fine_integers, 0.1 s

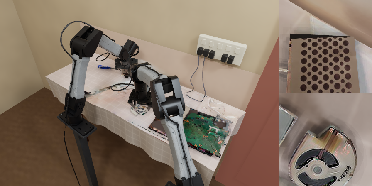R 253 103 40, 12 4 -99, 42 -91 1, 72. L 471 400 45, 52 41 -75, 62 -78 0, 90. Camera -347 -379 783, 59 49 -64, 64 -77 0
25316,10295,4030,-30475,-6658,-1916,7189,47117,40020,4537,-25865,-8990,-9721,8997

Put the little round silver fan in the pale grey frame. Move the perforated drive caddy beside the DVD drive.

25937,10702,2372,-30351,-6448,-2411,7208,46669,39861,2016,-25930,-8961,-9540,9007
